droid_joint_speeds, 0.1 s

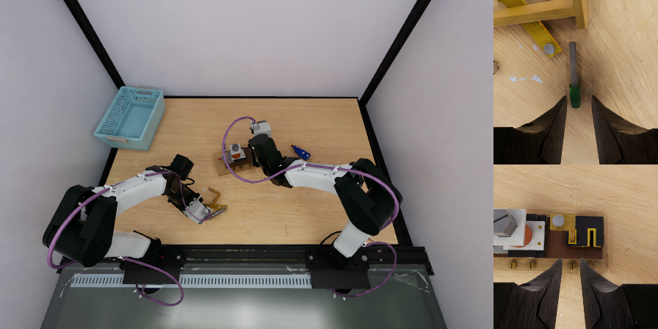R joints 44 99 53 12 24 14, 367 -43 105, 83 22 -51, 27 -96 1, 19. L joints -23 81 35 -39 13 106, 203 217 18, 0 -23 -97, -78 61 -14, 26. Camera -119 -3 849, 50 0 -86, 0 -100 0

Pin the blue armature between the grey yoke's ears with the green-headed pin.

[0.00, 0.00, 0.00, 0.00, 0.00, 0.00, 0.78, 0.02, -0.01, -0.01, 0.01, 0.00, 0.02, 0.71]
